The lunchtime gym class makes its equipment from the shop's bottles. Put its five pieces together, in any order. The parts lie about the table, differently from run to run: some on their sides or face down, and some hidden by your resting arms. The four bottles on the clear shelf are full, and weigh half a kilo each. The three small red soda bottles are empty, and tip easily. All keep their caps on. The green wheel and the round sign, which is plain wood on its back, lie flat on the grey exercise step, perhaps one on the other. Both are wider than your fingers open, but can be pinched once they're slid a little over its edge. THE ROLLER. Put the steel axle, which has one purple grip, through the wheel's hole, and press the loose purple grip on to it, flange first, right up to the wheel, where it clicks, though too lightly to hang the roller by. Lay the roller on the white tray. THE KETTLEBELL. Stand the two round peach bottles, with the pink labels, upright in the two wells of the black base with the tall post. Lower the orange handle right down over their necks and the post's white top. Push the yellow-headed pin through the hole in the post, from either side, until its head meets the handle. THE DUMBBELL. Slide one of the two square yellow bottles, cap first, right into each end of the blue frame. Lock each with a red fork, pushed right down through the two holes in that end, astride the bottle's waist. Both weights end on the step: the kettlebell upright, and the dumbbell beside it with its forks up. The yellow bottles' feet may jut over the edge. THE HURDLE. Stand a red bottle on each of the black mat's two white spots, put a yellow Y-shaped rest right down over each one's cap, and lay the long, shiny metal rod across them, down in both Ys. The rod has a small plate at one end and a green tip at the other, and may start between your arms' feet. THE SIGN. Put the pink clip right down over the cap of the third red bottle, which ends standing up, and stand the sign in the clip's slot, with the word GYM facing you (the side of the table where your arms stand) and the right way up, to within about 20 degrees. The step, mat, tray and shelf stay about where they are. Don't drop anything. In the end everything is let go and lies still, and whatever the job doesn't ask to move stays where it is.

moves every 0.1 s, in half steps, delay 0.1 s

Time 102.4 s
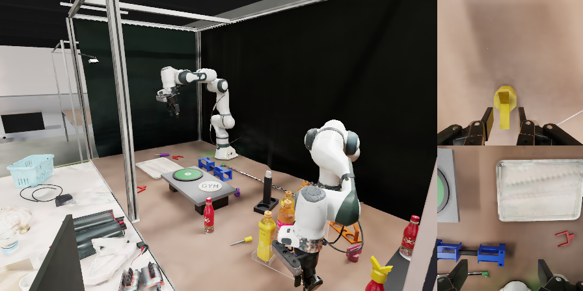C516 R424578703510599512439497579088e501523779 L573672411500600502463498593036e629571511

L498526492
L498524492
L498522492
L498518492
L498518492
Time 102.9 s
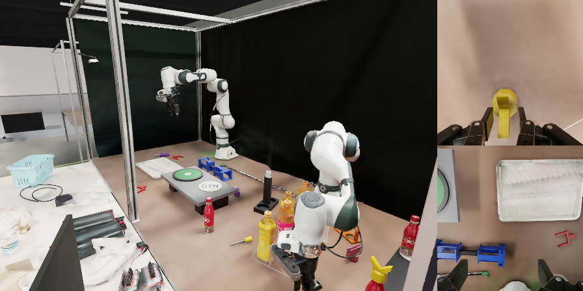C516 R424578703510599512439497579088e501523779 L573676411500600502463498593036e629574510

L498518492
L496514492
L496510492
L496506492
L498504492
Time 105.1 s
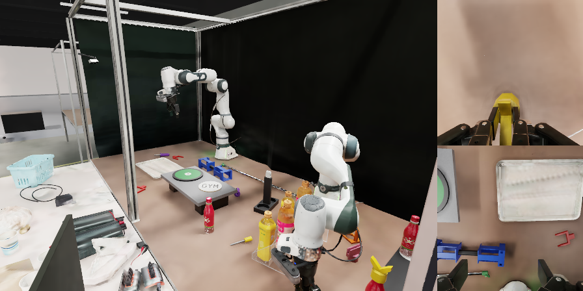C516 R424578703510599512439497579088e501523779 L573679410499600500463499593018e629575510

L502502500500500500486
L502502500500500500486
L502502500500500500486
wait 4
L500494502
L500488502
L500476502
L500462502
L500438502
L500418504
L503400510
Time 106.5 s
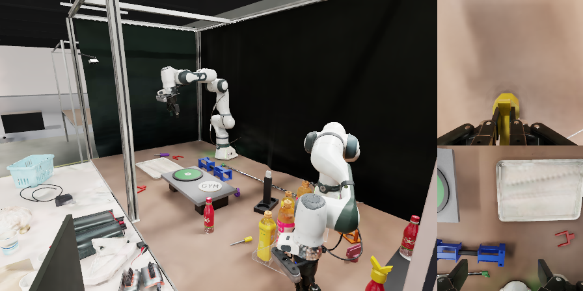C516 R424578703510599512439497579088e501523779 L572676409499600499463500593014e629574510

L507390516
L507414518
L509442519
L507470520
L507486520
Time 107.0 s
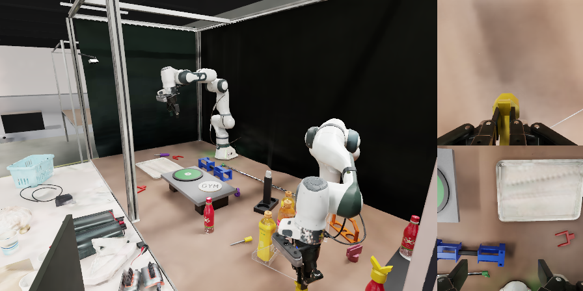C516 R424578703510599512439497579088e501523779 L572663408498600498463501593014e630569512

L507488520
L507488520
L507488520
L505488516
L505488516
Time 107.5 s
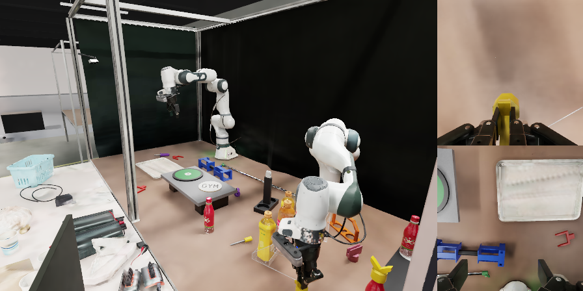C516 R424578703510599512439497579088e501523779 L572663408499600499463500593014e630569512

L505488514
L505486514
L505488514
L505486514
L505486514
L505486514
L505486514
L505486514
L505488512
L503490510
L502494508
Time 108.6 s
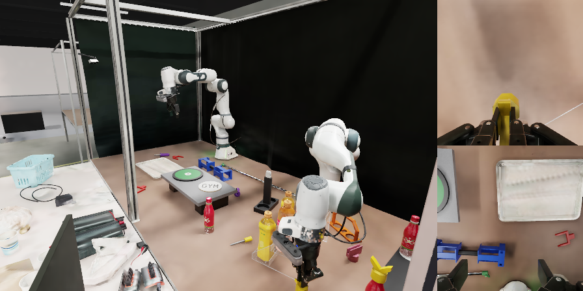C516 R424578703510599512439497579088e501523779 L572662409499600500463500593014e630569512

L502498508
L502500508
L502500506
L502500506
L502498506
L502498506
L502498504
L502500504
L502500504
L502500504
L502500504
L502500504
L502500504
hold
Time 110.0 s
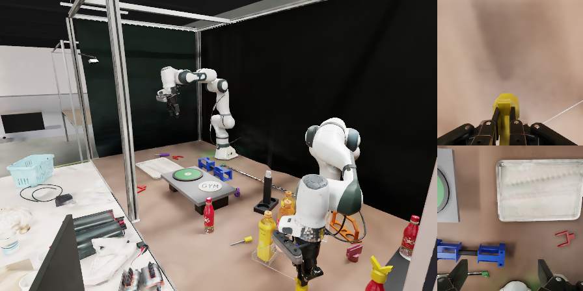C516 R424578703510599512439497579088e501523779 L573662410499600500463499593014e630568512

hold
hold
hold
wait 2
L506454502500494500490
L512408503500488502490
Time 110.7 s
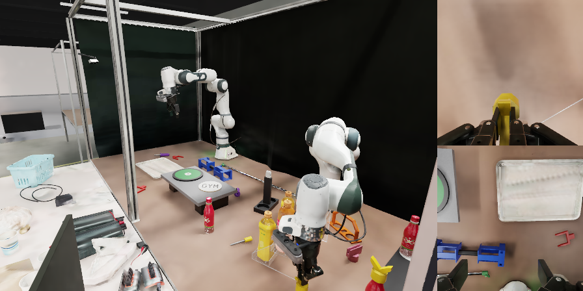C516 R424578703510599512439497579088e501523779 L573661410499600501463499593014e631566513

L523366509502480502490
L531342512504474504490
L543342517506468504490
L549354521508464506490
L570382528508460507490
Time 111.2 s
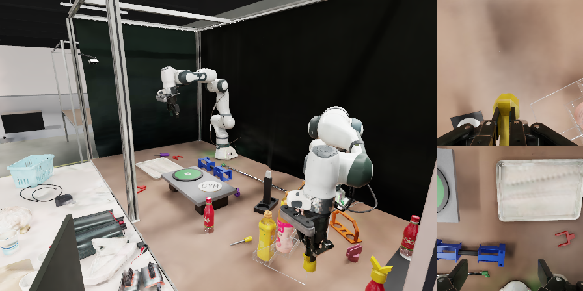C516 R424578703510599512439497579088e501523779 L579636411500600501454499589014e635557517

L586404535511456509490
L591438541513456509490
L589460545513458509490
L581474547513460509490
L550488539509468509490
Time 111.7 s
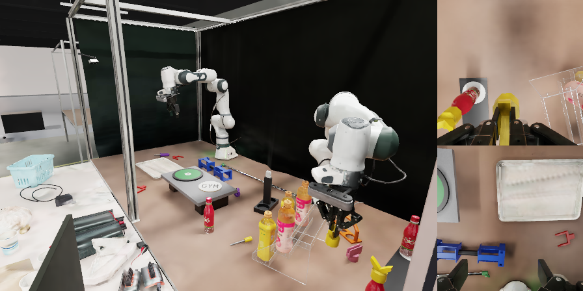C516 R424578703510599512439497579088e501523779 L597619416498600504435495576014e643545524

L548492537509468509490
L552494533509464509490
L558494531509460509490
L568494528509458511490
L572494530509454511490
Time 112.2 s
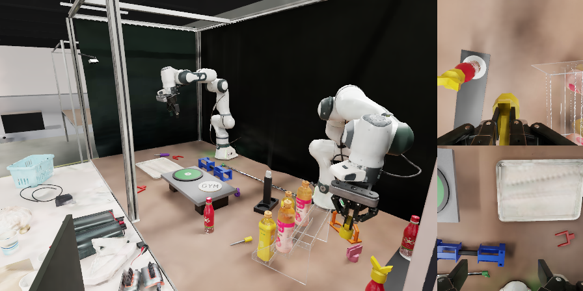C516 R424578703510599512439497579088e501523779 L611618422496599510422491562014e649538530

L562494526507458510490
L560494526507456510490
L560494526509454509490
L547494521507458510490
L553494521509458509490
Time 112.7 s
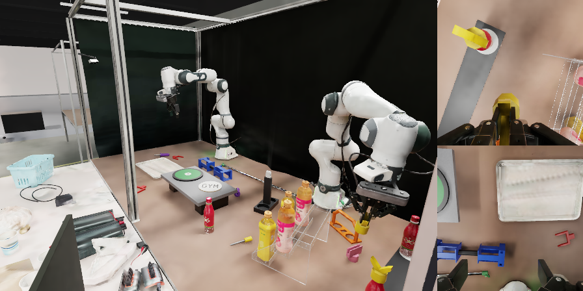C516 R424578703510599512439497579088e501523779 L627618428493599514410488542014e655533535

L557492523508456507490
L547492519508460507490
L553490521508458507490
L557488523510456507490
L547488519508460507490
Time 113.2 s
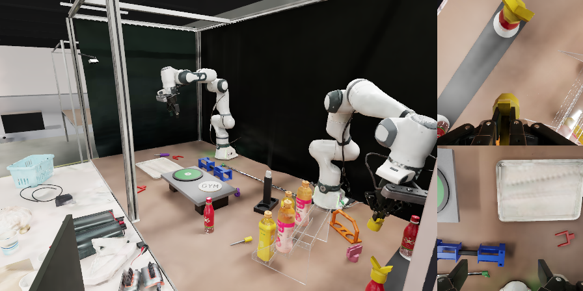C516 R424578703510599512439497579088e501523779 L641619433490598518403487520014e659530539

L553488519510458507490
L557488519510456507490
L551488517510458507490
L557486517508458506490
L559486516508458506490
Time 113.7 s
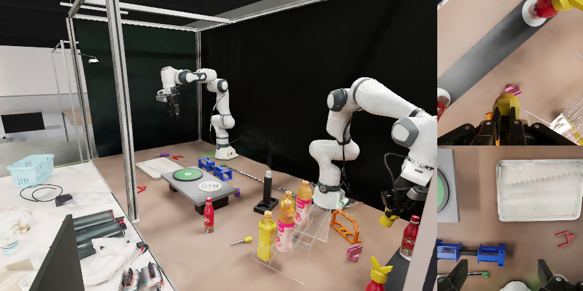C516 R424578703510599512439497579088e501523779 L656619439487597522401487497014e663529541

L557486517508460506490
L561486518510460505490
L565486518510460505490
L567486516508460504490
L545486507504468504490
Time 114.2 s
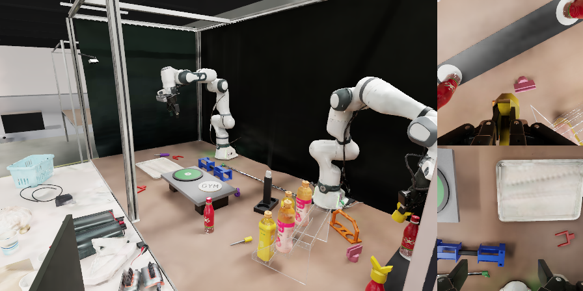C516 R424578703510599512439497579088e501523779 L672619445483595526404490475014e667528542

L545486507504470504490
L549486509506472504490
L561486512506470504490
L548486505504474504490
L554488505504474502490
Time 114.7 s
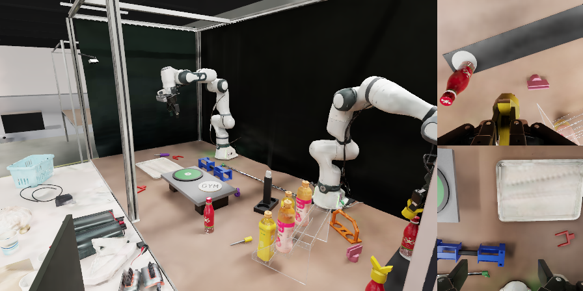C516 R424578703510599512439497579088e501523779 L685619450480594529408493461014e670528543

L558488504504474502490
L567490508506474500490
L552490501504478500490
L558494500504480500490
L564498500504480498490
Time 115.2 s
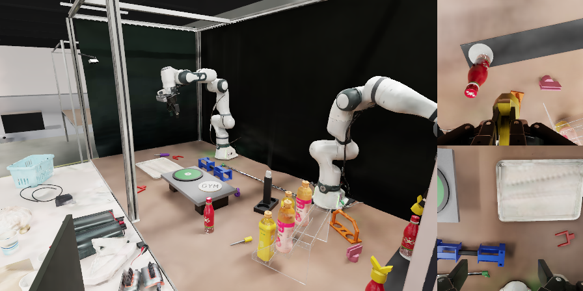C516 R424578703510599512439497579088e501523779 L698618455477593530413494451014e673528544

L576502503506478498490
L564502498504482498490
L568512500506484496490
L568518500506486496490
L566520500506488496490
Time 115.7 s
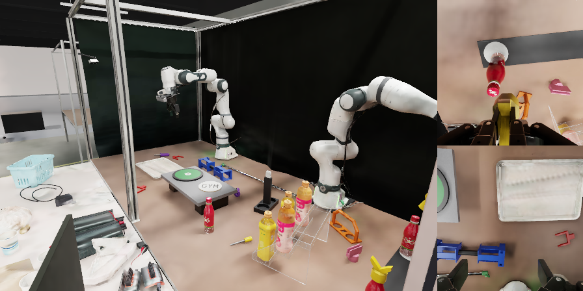C516 R424578703510599512439497579088e501523779 L709618460474592529419496442014e675528544

L556530501506490496490
L544534499504494496490
L532532494
L521532487
L517530483
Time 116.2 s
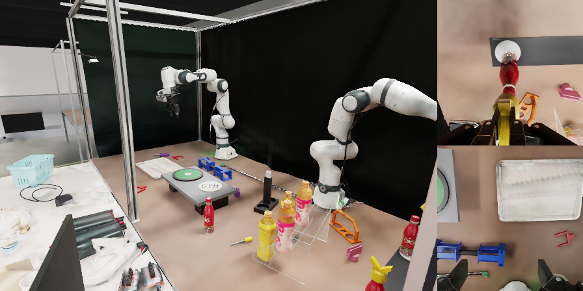C516 R424578703510599512439497579088e501523779 L716623465472591532422498437014e677529542

L517524481498502494490
L515520479496502494490
L513520479496502494490
L513520479496502494490
L511516479496504496490
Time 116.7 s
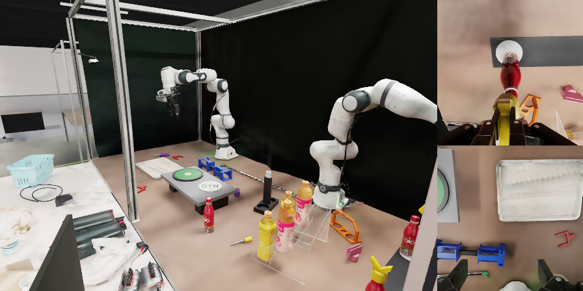C516 R424578703510599512439497579088e501523779 L716627466472591532423498437014e677529542

L509514477496504496490
L509514477496504494490
L511510475496502494490
L511506475496502494490
L510502473496502494490
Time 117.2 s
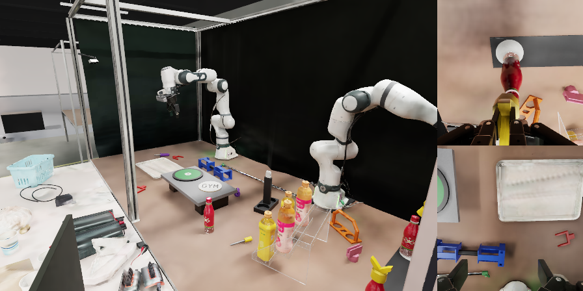C516 R424578703510599512439497579088e501523779 L716630467472590532422498437014e677529542

L510500473496502494490
L512500471496502494490
L512500473496502494490
L512500473496502494490
L512500473496502494490
L512500473496502494490
L512500473496502494490
L511500475496502496490
L509498481
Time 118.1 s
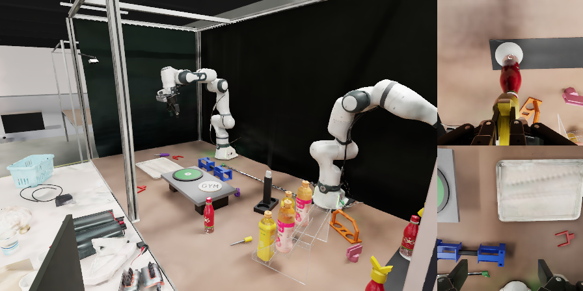C516 R424578703510599512439497579088e501523779 L716630466473591531422498437014e677529542

L509498487
L509498489
L511498489
L509498489
L509498489
L509498489
L509498489
L509498489
L509500489
L506500492
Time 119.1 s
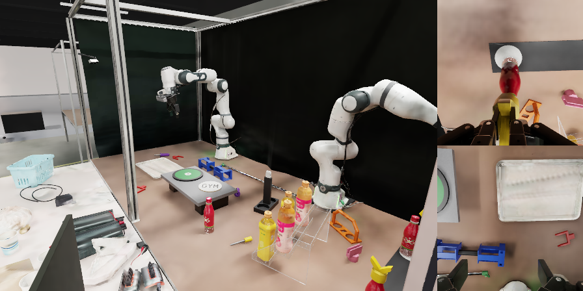C516 R424578703510599512439497579088e501523779 L716630465474592530422498438014e676529542

L502502496
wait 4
L494494502
L488490503
L482484505
L479480509
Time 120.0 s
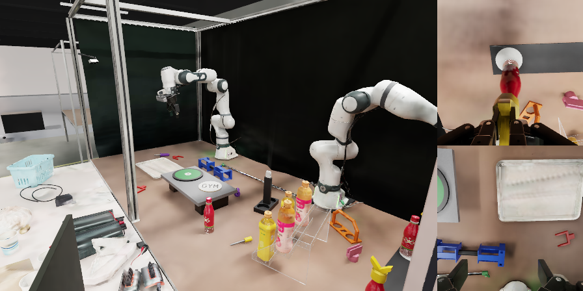C516 R424578703510599512439497579088e501523779 L717630464475592530422499438014e676529541

L481484511
L483490515
L485494517
L485496519
L485500519
L483504521
L485502521
L485502519
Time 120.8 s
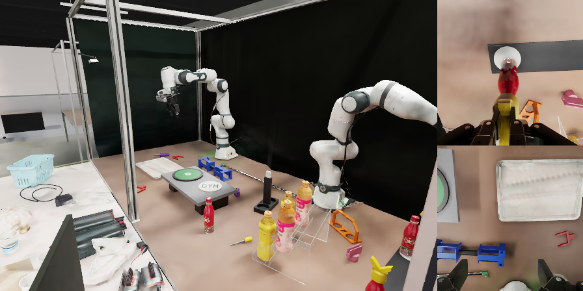C516 R424578703510599512439497579088e501523779 L715630464475592531421499439014e676529541

L487500517
L487498517
L487498515
L487498515
L487498515
L487498515
L487498515
L489498515
L489494513
L493492508
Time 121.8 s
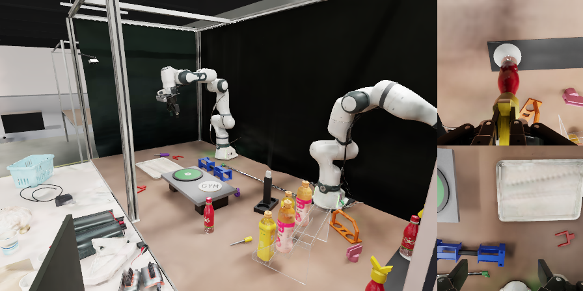C516 R424578703510599512439497579088e501523779 L714631465474591532421499439014e676529541

L494492504
L496494502
L498496500
L498496500
hold
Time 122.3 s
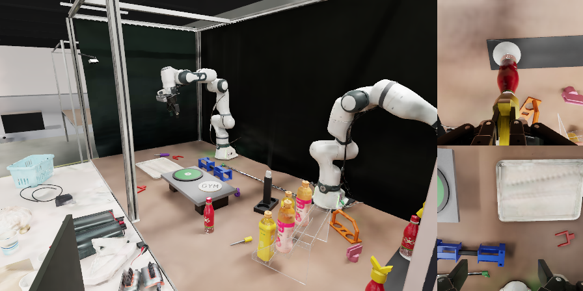C516 R424578703510599512439497579088e501523779 L714630466474591531421498438014e676528543

hold
L498502502
L496504504
L496508506
L496510506
